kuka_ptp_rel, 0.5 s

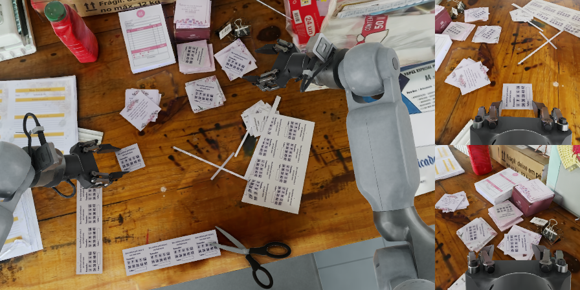R joints 137 -74 -148 82 -28 -32 -72, 592 -149 66, 43 57 -70, 79 -61 -1, 69. L joints 24 -34 29 -85 -20 13 52, 447 172 37, 11 -63 -77, -98 -17 0, 54. Camera 168 20 1200, 23 -5 -97, -21 -98 0

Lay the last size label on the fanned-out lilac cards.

R: PTP_REL {A1 -8.17, A2 7.09, A3 4.52, A4 13.47, A5 5.04, A6 -5.16, A7 -5.09}
R: GRIP(68.4)
L: PTP_REL {A1 -7.90, A2 -14.31, A3 -1.11, A4 16.75, A5 5.67, A6 1.27, A7 5.38}
L: GRIP(46.9)
